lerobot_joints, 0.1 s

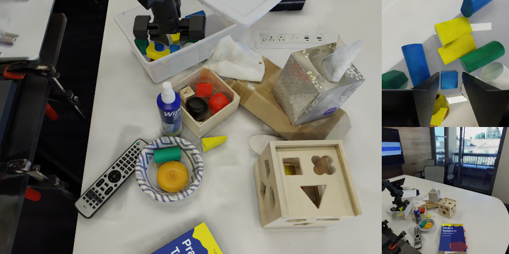R joints 36 149 93 -22 -4 -44, 389 293 31, 14 18 -97, 98 -18 11, 36. Camera 395 -276 614, 3 45 -89, 100 -7 0
{"j1.pos": 35.8, "j2.pos": 149.0, "j3.pos": 93.3, "j4.pos": -21.5, "j5.pos": -3.8, "j6.pos": -44.2, "grip.pos": 42}

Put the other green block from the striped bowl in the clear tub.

{"j1.pos": 35.8, "j2.pos": 149.0, "j3.pos": 93.3, "j4.pos": -21.5, "j5.pos": -3.8, "j6.pos": -44.2, "grip.pos": 44}
